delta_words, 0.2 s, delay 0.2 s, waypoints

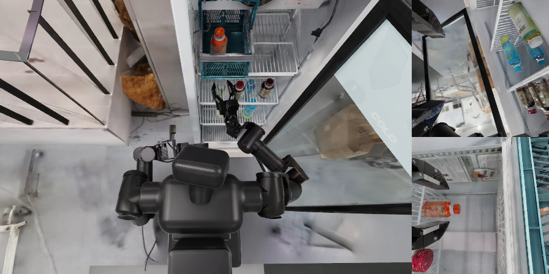R 73 912 581, -21 2 98, 98 1 21, 61. L 6 1119 325, 93 31 20, 36 -90 -26, 106. Camera 1344, 0 95 32, 100 0 0

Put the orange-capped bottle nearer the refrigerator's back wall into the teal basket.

R left 11 down 28 away 46 tipaway 0 open 1
